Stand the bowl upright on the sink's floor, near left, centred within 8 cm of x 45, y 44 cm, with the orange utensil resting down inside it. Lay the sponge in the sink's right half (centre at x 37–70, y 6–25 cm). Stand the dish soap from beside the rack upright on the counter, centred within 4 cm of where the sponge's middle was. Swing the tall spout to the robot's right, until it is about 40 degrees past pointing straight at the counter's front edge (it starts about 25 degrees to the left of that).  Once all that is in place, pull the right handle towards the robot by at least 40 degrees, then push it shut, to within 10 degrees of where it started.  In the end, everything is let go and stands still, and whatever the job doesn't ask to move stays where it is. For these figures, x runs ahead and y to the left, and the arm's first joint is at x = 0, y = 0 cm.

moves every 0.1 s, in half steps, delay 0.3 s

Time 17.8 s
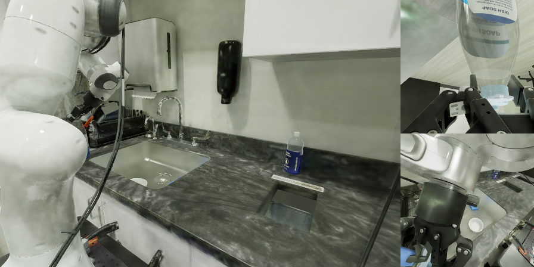C516 R348550481426568498503500400043e428461376

R498504499
R498490499
R500476500
R513458501501504498490
R526442504501508498490
R571442510501528498490
R612446511501546498490
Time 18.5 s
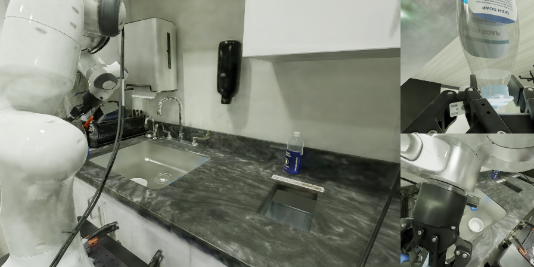C516 R347550481426568498501499400043e427460375

R656462513501564498490
R683478509502574494490
R695486505501578492490
R694488502501580492490
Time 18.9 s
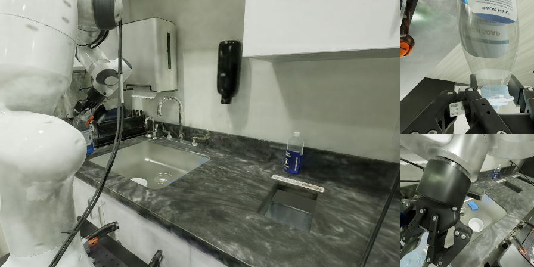C516 R358544486426566511484498401043e426457370

R691488501499582491490
R688486502500582494490
R687486499500582496490
R687484499500582496490
